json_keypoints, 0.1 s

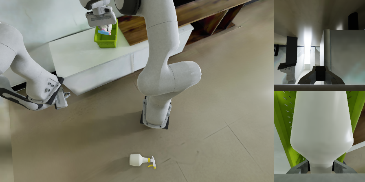R 463 90 555, -33 -18 -93, 26 -96 10, 28. L 16 361 218, 61 -79 -6, 79 61 0, 0. Camera -269 -311 1217, 40 9 -91, 20 -98 0
{"right": {"points": [501.9, 112.1, 666.4, 456.4, 113.4, 552.8, 468.9, 67.2, 557.4]}, "left": {"points": [-58.0, 455.4, 224.7, 23.5, 367.1, 218.0, 7.8, 354.8, 218.0]}}

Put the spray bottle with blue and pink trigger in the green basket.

{"right": {"points": [501.5, 109.8, 633.3, 463.3, 97.3, 519.8, 468.6, 78.1, 521.9]}}
